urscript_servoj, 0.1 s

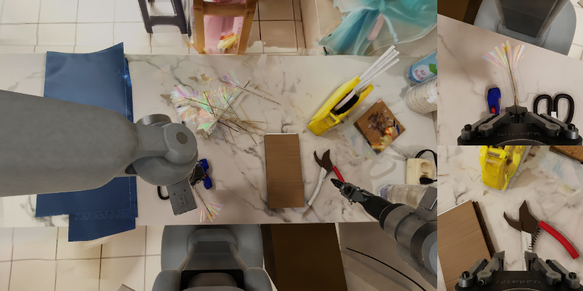R joints -142 23 72 131 116 -27 39, 281 -364 112, 40 9 -91, -35 -90 -25, 27. L joints 138 69 -71 -114 -22 3 44, 275 57 111, -20 -7 -98, -34 94 0, 2. Camera 295 2 720, 15 -3 -99, 0 -100 3
servoj([-2.4731, 0.3976, 1.2482, 2.2915, 2.0210, -0.4630, 0.6787]) # right
rq_move(186) # right
servoj([2.4103, 1.2063, -1.2370, -1.9871, -0.3813, 0.0533, 0.7676]) # left
rq_move(251) # left

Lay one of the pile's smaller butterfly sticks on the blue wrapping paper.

rq_move(184) # right
servoj([2.4084, 1.2005, -1.2345, -1.9846, -0.3830, 0.0496, 0.7699]) # left
rq_move(255) # left
